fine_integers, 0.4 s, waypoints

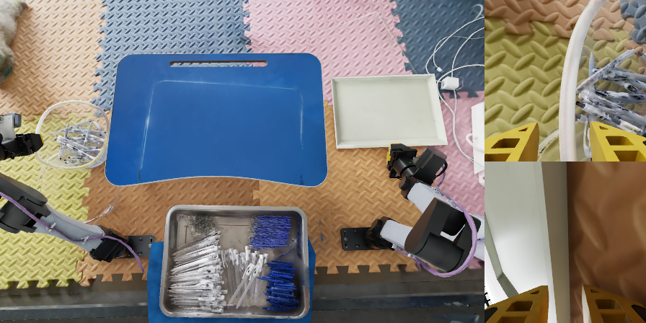R 282 -496 -202, 73 0 -69, -69 1 -73, 19. L 351 682 -140, 54 -17 -82, 1 -98 21, 31. Camera -1 -11 833, 25 2 -97, -3 -100 -3
28163,-49591,-20232,-17317,17526,-7456,1885,35066,68223,-14049,28203,997,8216,3111

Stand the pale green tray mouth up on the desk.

29720,-49976,-20551,-17190,17180,-7762,1832,36823,67707,-16058,28323,910,8181,3168
